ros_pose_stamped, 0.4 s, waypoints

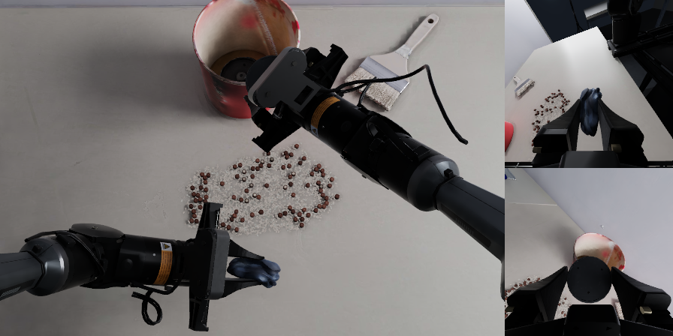R 413 -29 198, 71 51 -49, 69 -65 33, 74. L 167 -3 110, 4 -85 -52, -96 11 -26, 25. Camera -2 -8 850, 40 1 -92, 0 -100 -1
right_pose: {position: {x: 0.4134, y: -0.0295, z: 0.1982}, orientation: {x: -0.757, y: -0.416, z: -0.501, w: 0.059}}
right_gripper: {position: 0.0736}
left_pose: {position: {x: 0.1673, y: -0.0031, z: 0.1103}, orientation: {x: 0.533, y: -0.691, z: 0.401, w: 0.278}}
left_gripper: {position: 0.0251}

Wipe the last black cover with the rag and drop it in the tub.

right_pose: {position: {x: 0.4671, y: -0.0135, z: 0.1948}, orientation: {x: -0.816, y: -0.321, z: -0.474, w: 0.082}}
right_gripper: {position: 0.0319}
left_pose: {position: {x: 0.1658, y: 0.0019, z: 0.0820}, orientation: {x: 0.566, y: -0.660, z: 0.372, w: 0.325}}
left_gripper: {position: 0.0000}
